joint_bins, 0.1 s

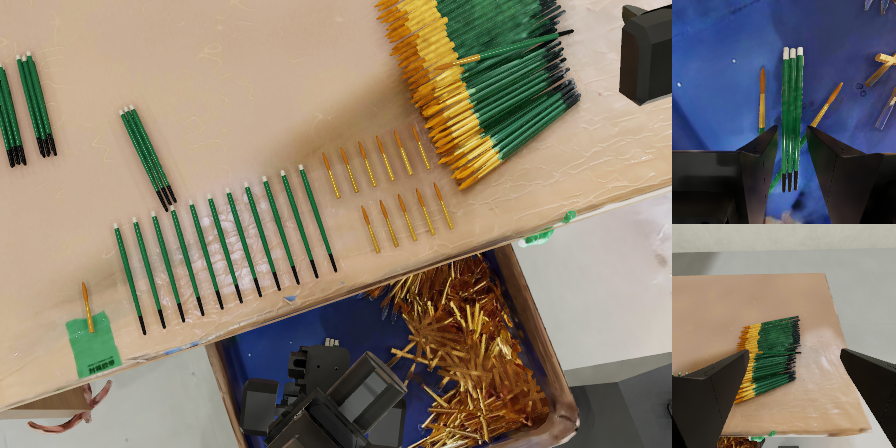R joints 0 69 75 -45 0 1, 352 -308 280, 77 1 -64, 0 -100 -2, 86. L joints -63 120 36 6 -9 -37, 155 66 -134, 24 -11 -96, -42 -91 0, 25. Camera 138 58 805, 23 -8 -97, -32 -95 0

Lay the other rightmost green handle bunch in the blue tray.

128 128 128 128 128 128 255 128 128 128 127 128 128 76
